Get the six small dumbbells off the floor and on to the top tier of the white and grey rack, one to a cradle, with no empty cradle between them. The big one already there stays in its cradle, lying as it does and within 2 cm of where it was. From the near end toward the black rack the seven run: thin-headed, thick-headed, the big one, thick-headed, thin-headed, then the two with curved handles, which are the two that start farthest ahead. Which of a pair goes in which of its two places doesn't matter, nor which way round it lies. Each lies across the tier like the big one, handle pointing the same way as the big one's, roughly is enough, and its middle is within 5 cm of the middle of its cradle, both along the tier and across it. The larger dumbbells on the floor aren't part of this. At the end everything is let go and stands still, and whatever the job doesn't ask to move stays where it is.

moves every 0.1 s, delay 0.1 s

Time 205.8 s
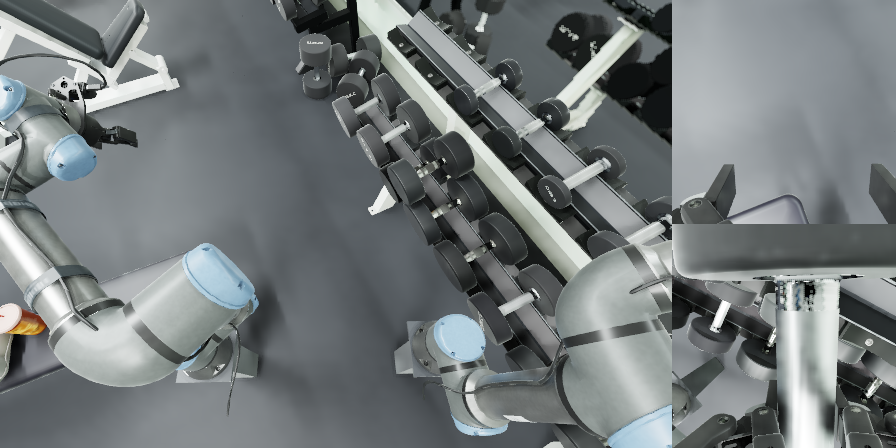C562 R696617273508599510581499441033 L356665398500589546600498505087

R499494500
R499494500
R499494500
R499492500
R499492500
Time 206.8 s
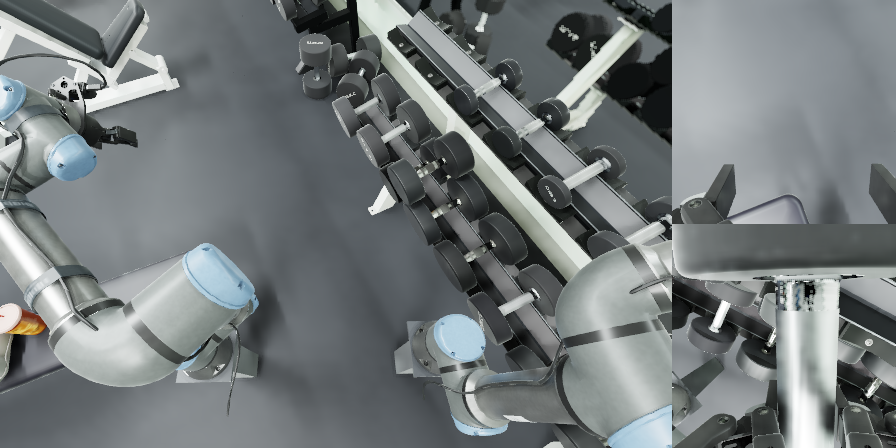C562 R696618273508599510581499441033 L356665398500589546600498505087

R499492500
R499492500
R501496498
R503500497501501498490
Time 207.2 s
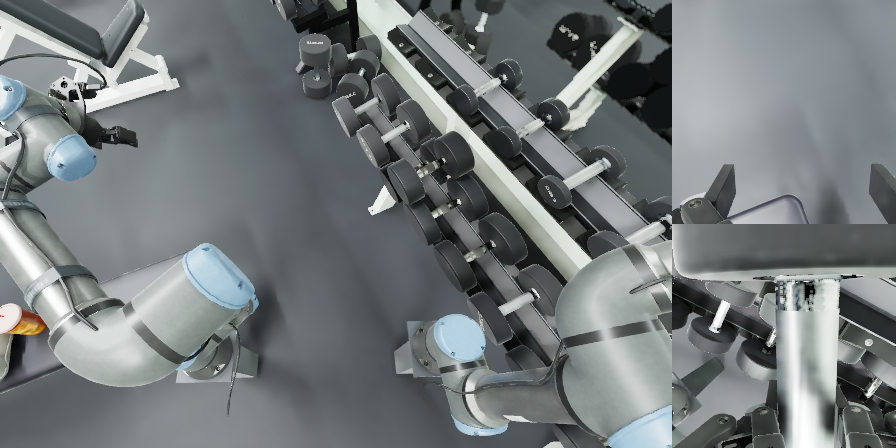C562 R696617273509599510581499441033 L356665398500589546600498505087

R509509492501503497490
R512513489502505496490
R519524483502507496490
R522527480502508495490
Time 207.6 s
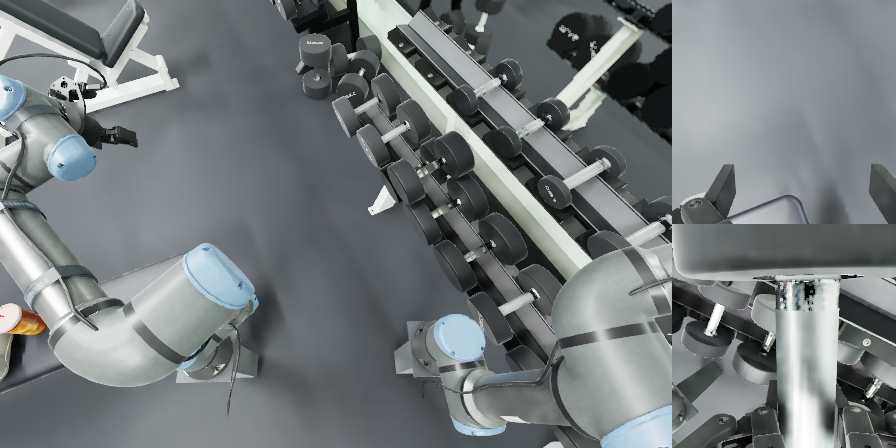C562 R700624270509599510579499438033 L356665398500589546600498505087

R528535478502510495490
R530538477503510495490
R533539477503511495490
R535540477503510495490
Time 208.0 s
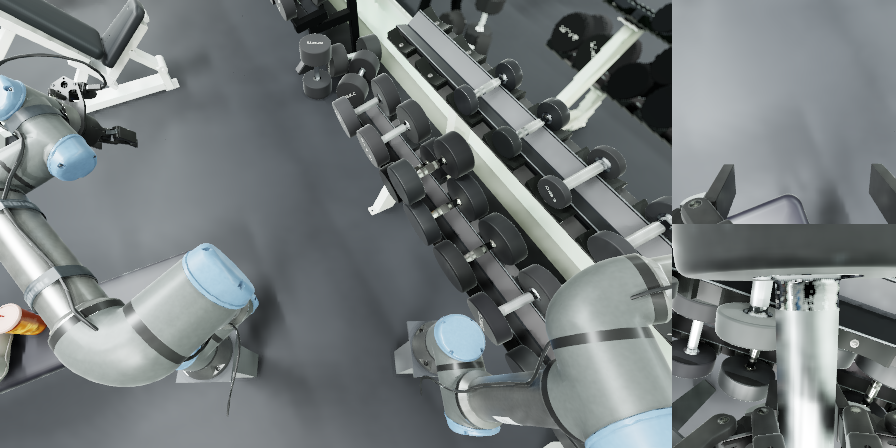C562 R710639262514598511571498429033 L356665398500589546600498505087

R537541479502510495490
R538541479502510495490
R538540481503510496490
R539540481503511495490
